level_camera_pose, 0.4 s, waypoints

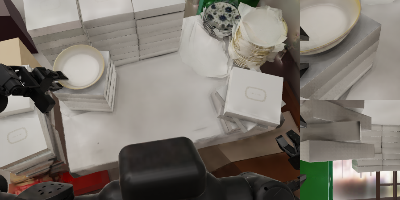R 488 909 220, -49 0 87, 0 -100 0, 69. L -330 855 412, 42 82 38, -61 57 -55, 34. Camera 1103, 0 93 37, 100 0 0
R622727305451500587500400500069 L417714353542582538439557445034

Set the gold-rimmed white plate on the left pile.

R622727305451500587500400500070 L415709351542582538439557445034
